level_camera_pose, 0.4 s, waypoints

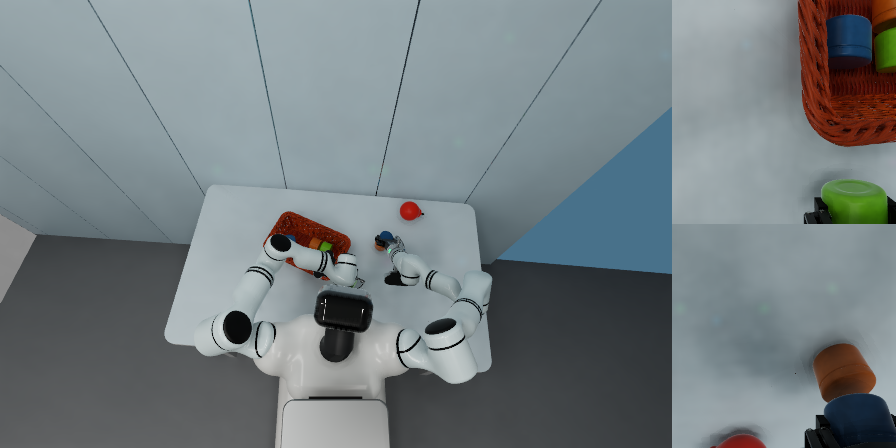R 218 1256 585, -8 73 68, -99 -16 6, 51. L 77 1263 414, 10 97 20, 46 -23 86, 51. Camera 1336, 2 89 46, 100 -2 0
R555814396492573568401484506051 L519816353510597520546477586051

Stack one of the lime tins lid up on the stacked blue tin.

R553816397491569572400493495010 L520819353512597521546476585010
